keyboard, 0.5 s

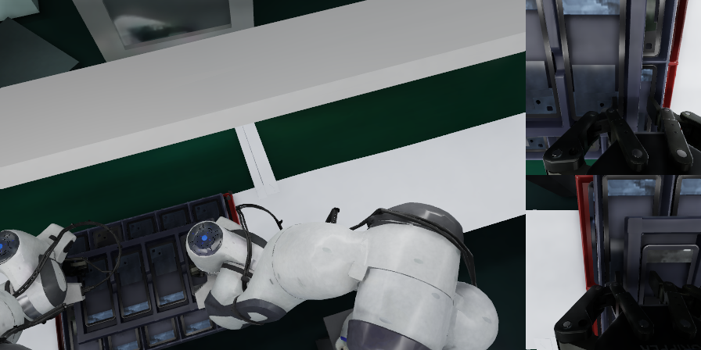R -111 1148 188, 0 100 0, -96 0 -27, 44. L -493 1148 172, 0 100 0, -96 0 -27, 44. Camera 1213, 0 93 37, 100 0 0

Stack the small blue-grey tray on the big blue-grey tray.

R> d10 r82 s20 L> d9 r83 s20 x1
